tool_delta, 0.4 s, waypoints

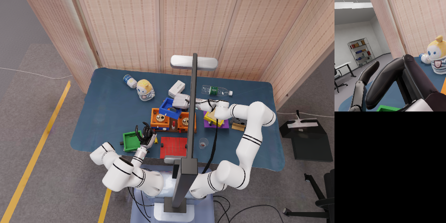R 89 1057 612, 0 100 -10, -92 4 38, 10, tips -15 96 114, -32 106 143, -32 73 91, -46 74 76, -62 80 65. L -150 1100 532, -60 -17 78, 70 36 62, 41, tips 19 87 123, 41 123 148, 35 74 84, 48 75 70, 64 78 60. Camera 1301, 1 87 49, 100 -1 0

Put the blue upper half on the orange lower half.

R449424542492474471490t500500500i500500500m500500500 L429422529503468484508t500500499i500499500l500500500
